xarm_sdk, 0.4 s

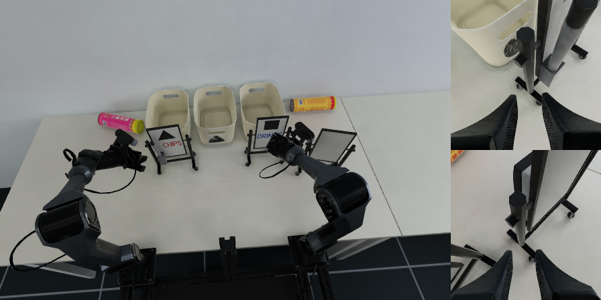R 315 -321 157, 30 -56 -77, -88 -48 1, 25. L 360 280 161, 49 -41 -77, -65 -76 -1, 25. Camera -152 -21 941, 55 -2 -84, -8 -100 -3
right.set_servo_cartesian([315.0, -320.6, 157.4, 179.2, -39.5, -60.7])
right.set_gripper_position(200)
left.set_servo_cartesian([359.6, 280.0, 161.0, -179.6, -39.9, -40.8])
left.set_gripper_position(199)

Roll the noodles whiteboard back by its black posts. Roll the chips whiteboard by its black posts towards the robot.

right.set_servo_cartesian([318.5, -324.5, 155.5, 179.4, -39.6, -61.0])
right.set_gripper_position(209)
left.set_servo_cartesian([363.0, 276.7, 157.4, -179.8, -39.8, -40.8])
left.set_gripper_position(207)
